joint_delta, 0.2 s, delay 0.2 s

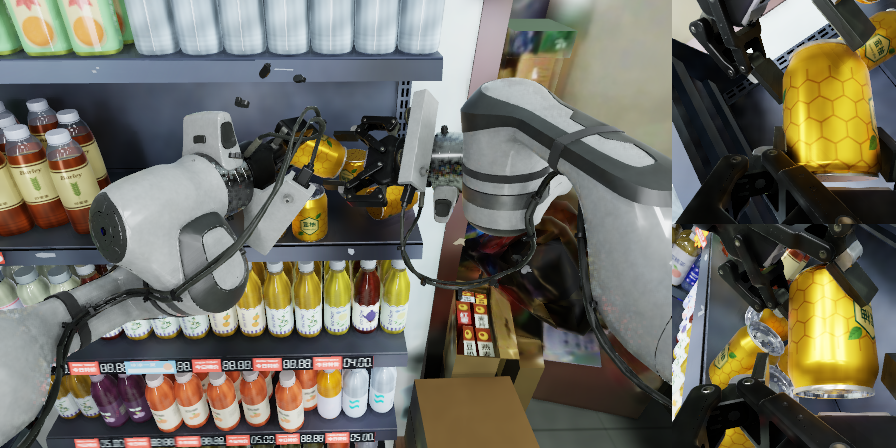R joints 35 -12 -11 -110 83 127 46, 511 131 162, 19 97 -16, 78 -5 63, 83. L joints -30 -44 13 -146 -20 186 -30, 508 176 183, 93 -34 -13, 8 54 -84, 65. Camera -108 2 474, 81 16 -57, 19 -98 0

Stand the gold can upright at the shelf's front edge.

R508533513535505525517501 L500500500500500500500460
